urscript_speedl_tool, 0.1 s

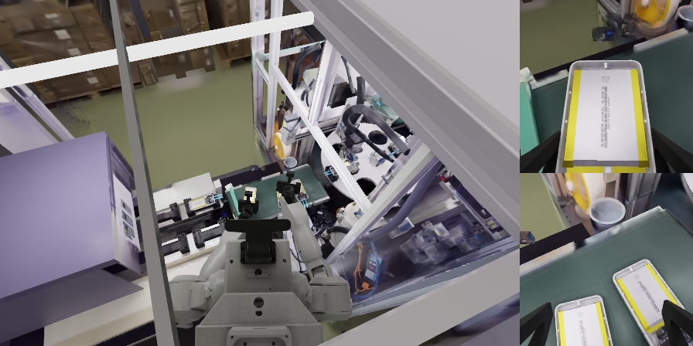R 174 1307 775, 13 61 78, 99 -1 -15, 89. L -55 1339 684, 8 53 85, 100 1 -10, 68. Camera 1599, 0 84 54, 100 0 0

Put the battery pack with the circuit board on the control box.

speedl(in_tool([0.000, 0.000, 0.000, 0.00, 0.00, 0.00]), a=5) # right
rq_move(0) # right
speedl(in_tool([0.000, 0.000, 0.000, 0.00, 0.00, 0.00]), a=5) # left
rq_move(116) # left
